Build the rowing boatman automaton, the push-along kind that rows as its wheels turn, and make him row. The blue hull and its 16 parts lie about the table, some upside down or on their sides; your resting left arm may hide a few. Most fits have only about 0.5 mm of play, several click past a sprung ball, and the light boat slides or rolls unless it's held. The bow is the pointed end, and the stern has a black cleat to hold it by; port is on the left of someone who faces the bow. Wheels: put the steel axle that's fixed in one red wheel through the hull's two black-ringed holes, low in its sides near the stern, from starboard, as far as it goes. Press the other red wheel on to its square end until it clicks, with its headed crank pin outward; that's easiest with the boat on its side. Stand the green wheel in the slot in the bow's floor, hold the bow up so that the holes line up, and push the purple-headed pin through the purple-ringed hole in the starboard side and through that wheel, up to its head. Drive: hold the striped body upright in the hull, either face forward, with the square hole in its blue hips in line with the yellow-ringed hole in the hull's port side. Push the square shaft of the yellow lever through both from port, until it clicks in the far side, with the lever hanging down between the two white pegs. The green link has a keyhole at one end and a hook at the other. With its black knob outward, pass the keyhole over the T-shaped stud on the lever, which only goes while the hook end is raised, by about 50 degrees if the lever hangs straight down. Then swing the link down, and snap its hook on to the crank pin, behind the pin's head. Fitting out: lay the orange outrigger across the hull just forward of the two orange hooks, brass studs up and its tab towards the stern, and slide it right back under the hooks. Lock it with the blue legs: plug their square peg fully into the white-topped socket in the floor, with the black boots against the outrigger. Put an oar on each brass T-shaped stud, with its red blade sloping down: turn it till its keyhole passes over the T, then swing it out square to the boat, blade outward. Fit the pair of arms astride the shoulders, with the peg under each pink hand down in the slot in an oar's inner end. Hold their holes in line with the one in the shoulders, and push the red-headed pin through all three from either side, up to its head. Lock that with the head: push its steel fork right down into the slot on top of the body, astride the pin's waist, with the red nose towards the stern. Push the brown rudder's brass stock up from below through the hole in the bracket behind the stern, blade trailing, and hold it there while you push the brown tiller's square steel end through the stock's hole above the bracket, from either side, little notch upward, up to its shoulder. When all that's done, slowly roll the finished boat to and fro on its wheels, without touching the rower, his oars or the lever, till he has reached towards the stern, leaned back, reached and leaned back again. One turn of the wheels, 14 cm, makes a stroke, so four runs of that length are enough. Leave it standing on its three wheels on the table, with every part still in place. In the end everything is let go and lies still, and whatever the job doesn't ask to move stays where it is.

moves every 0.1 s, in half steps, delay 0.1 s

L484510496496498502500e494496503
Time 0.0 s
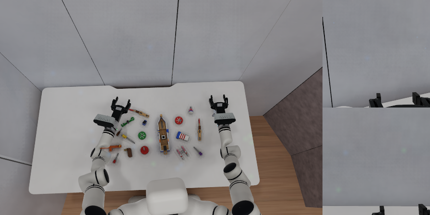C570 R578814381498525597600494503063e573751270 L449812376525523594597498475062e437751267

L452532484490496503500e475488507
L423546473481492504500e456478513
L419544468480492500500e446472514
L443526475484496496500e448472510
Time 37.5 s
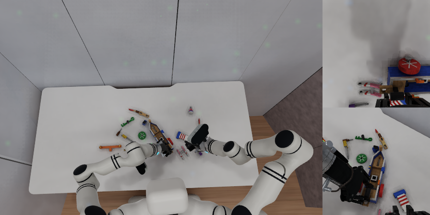C570 R531796315457585530567508573018e598683286 L510818312545586523445507583034e426746269

R473498509447548554500 L478476497498498502500
R471500505441548555500 L474476501
R468498502437542551500 L453488523497496508500
R464498500436536547500 L430502544494492515500
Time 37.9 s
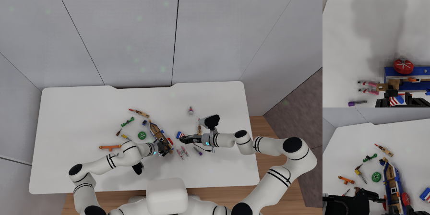C570 R524794317434573518573558535018e605692283 L505814311544587522444507582034e423744270

R468496502454522533500 L410514566493488521500
R474498499469512520500 L403518573491486521500
R484498498485506510500 L405520571491486521500
R490498499 L409518568493486521500
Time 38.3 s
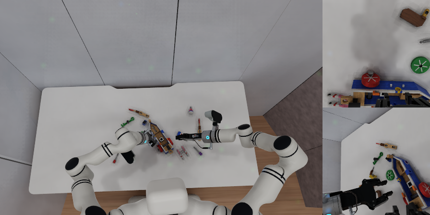C570 R520794318422562509563578503018e602699286 L487817324529594520436504577034e422738275

R494500497 L438512547494490515500
L460506531497494510500
L484502512
L496500503
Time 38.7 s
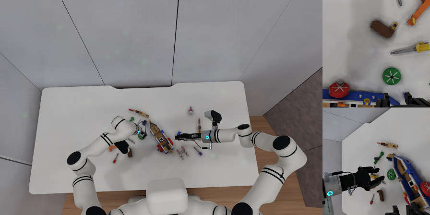C570 R519794317422562508562578502018e602700286 L476819333519596518431499573034e425733280

hold
hold
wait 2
L500506498500500500527
L498512498500500500527
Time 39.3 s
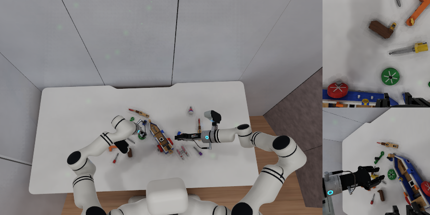C570 R519794317421561508562579502018e602700286 L475819333519597518431499573039e425733280

L498516498500500500517
L498518496
L499516494
L497516494
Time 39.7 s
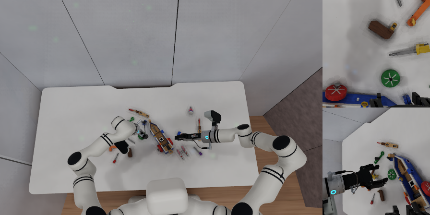C570 R519794317421561508562579502018e602700286 L475822333519596519431499573061e425735279

L497518496
L498514496
L498514496
L498516496
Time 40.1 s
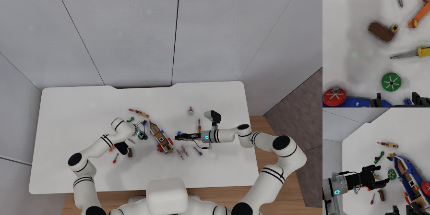C570 R519794317421561508562579502018e602700286 L474824332519596519431499573061e425736278

L498518496
L498518496
L498518496
L499516494
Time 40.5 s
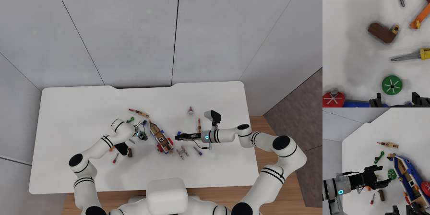C570 R519794317421561508562579502018e602700286 L474827332519596519431499573061e425737278

L498516496
L500516496
L500518496
L500518496
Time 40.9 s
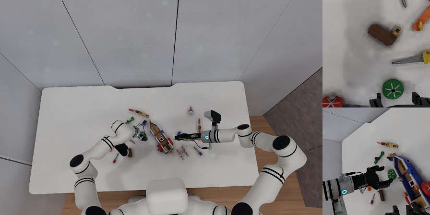C570 R519794317421561508562579502018e602700286 L474830332519596519431499573061e426738277

L498516498
L502516498
L504518498
L504518500
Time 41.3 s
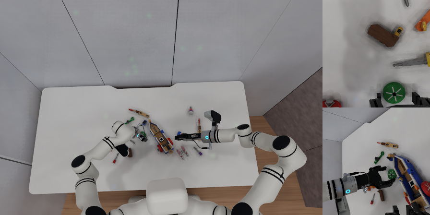C570 R519794317421561508562579502018e602700286 L474833332519596519431499572061e427739277

L504514500
L506510501
L506510501
L504508500
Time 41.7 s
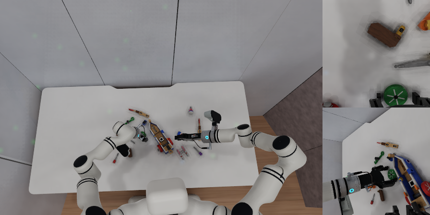C570 R519794317421561508562579502018e602700286 L474835332519597518431499572061e429740277

L502504498
L500500500
hold
hold
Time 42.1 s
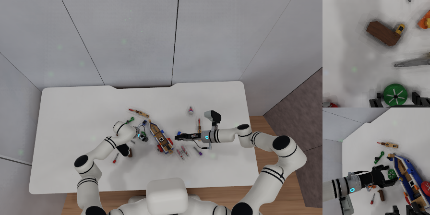C570 R519794317421561508562579502018e602700286 L474836333519596519431499573062e429740277

hold
L500500500500500500466
L500500500500500500466
L498502500500500500478
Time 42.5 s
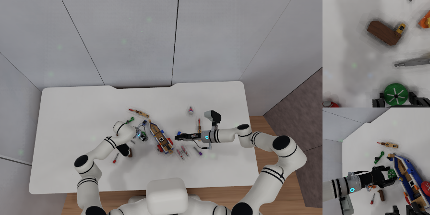C570 R519794317421561508562579502018e602700286 L475835333519596518431500573047e429740277

L498502500500500500485
L498500500500500500485
L498500500500500500485
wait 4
R496504502 L500496500
R490508501 L500490500
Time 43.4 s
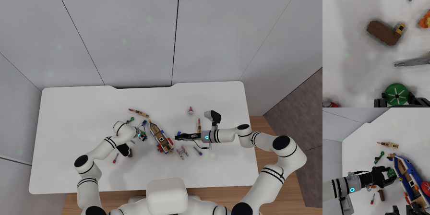C570 R518794317421561508562579502018e602700286 L475835333519596518431500573043e429740277

R479516504 L502476498
R471522503 L506464499500502496490
R474518501 L529448493504510480490
R482512500 L550440486504516466490
